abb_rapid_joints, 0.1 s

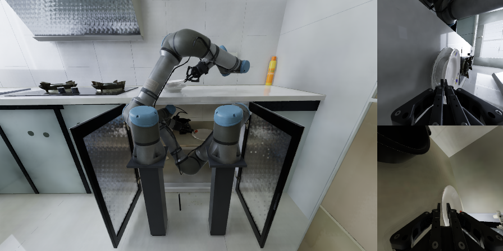R joints -34 -238 110 171 46 81, 482 -33 -333, 30 -83 -47, -24 -54 81, 20. L joints 36 -53 68 121 59 -67, 450 12 75, 3 81 -58, -2 58 81, 4. Camera -559 -12 146, 93 0 -38, 0 -100 -1
T_ROB_R: MoveAbsJ [-33.8,-238.5,110.0,170.7,46.3,80.9], vmax, fine, tool0;
T_ROB_R: g_MoveTo 19.7;
T_ROB_L: MoveAbsJ [35.8,-52.7,68.0,121.1,59.4,-67.4], vmax, fine, tool0;
T_ROB_L: g_MoveTo 4.2;

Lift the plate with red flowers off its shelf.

T_ROB_R: MoveAbsJ [-35.2,-240.4,111.1,172.3,45.2,79.6], vmax, fine, tool0;
T_ROB_R: g_MoveTo 19.9;
T_ROB_L: MoveAbsJ [35.8,-52.4,68.8,120.0,59.3,-67.4], vmax, fine, tool0;
T_ROB_L: g_MoveTo 0.2;
